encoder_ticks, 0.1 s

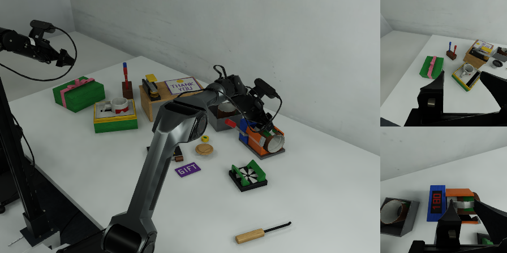R joints 14 133 -117 -30 44 51, 598 -213 108, 64 -18 -74, -31 -95 -4, 48. L joints 14 43 -43 0 38 -1, 250 360 261, 79 21 -57, 24 -97 -1, 82. Camera -274 -748 738, 60 59 -54, 70 -71 -1
2206,3566,720,1704,2547,2625,48,2211,2541,1564,2049,2475,2042,82

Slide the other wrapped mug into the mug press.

2206,3567,718,1704,2548,2625,61,2211,2541,1564,2049,2475,2042,82
